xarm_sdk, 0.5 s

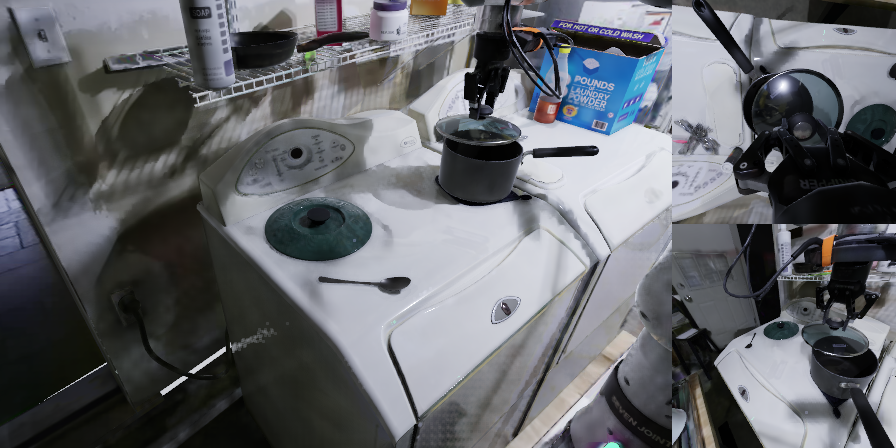R 541 -280 213, -6 4 -100, -7 100 4, 54. Camera 0 525 561, 65 -48 -58, -59 -80 0
arm.set_servo_cartesian([540.9, -279.8, 213.1, 177.5, -3.1, -175.8])
arm.set_gripper_position(527)

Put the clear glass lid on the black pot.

arm.set_servo_cartesian([531.4, -311.7, 222.0, 179.8, -0.4, -174.0])
arm.set_gripper_position(136)
